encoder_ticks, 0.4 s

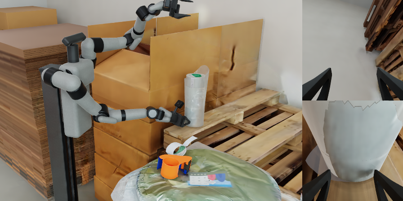R joints 5 -34 -31 -68 -36 22 -24, 527 308 36, 52 76 -39, 83 -56 2, 60. L joints -75 48 -17 -113 -15 50 -49, 558 187 699, 100 -5 -8, -9 -25 -96, 64. Camera 1008 -1587 874, -32 88 -34, 94 35 0
2106,1664,1695,1279,1642,2295,1777,60,1191,2599,1854,761,1879,2620,1494,64

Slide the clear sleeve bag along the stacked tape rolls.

2043,1644,1709,1368,1689,2264,1818,60,1093,2469,1762,860,1821,2741,1501,64
